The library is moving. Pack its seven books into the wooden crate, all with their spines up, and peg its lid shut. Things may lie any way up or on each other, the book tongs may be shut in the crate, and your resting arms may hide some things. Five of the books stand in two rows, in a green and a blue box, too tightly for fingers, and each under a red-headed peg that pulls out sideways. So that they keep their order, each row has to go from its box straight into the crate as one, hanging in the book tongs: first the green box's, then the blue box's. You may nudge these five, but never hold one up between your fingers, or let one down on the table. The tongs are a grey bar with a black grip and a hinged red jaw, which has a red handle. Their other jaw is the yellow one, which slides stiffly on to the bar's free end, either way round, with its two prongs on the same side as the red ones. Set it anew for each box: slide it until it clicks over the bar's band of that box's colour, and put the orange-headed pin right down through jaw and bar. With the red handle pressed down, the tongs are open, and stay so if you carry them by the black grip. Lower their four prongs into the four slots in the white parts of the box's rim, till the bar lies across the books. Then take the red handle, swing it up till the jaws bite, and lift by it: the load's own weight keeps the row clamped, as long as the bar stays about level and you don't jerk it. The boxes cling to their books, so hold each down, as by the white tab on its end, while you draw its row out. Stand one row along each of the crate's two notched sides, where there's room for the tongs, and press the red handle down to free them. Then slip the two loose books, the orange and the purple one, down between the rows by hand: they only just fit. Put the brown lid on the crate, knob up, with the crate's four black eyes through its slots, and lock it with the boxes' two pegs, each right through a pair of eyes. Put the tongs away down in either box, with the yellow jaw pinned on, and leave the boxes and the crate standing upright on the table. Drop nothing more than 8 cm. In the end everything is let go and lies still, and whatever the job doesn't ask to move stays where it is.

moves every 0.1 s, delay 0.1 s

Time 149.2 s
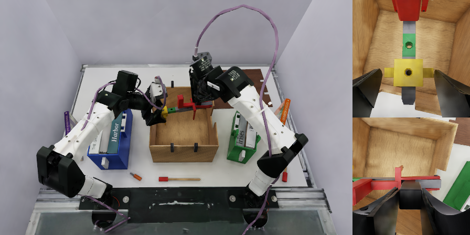C559 R521663372487576564598501518026 L490677363584551518521499402076

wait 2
L500498499500500500495
L500498500500500500495
L500498500500500500495
L500498500500500500494
L500498500500500500495
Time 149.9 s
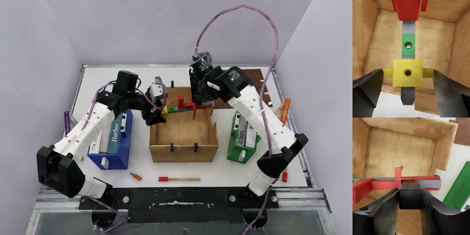C559 R521663372487576564598501518026 L490677363584551518521499402070

L500498500500500500494
L500498500500500500494
L500498500500500500495
L500498500500500500494
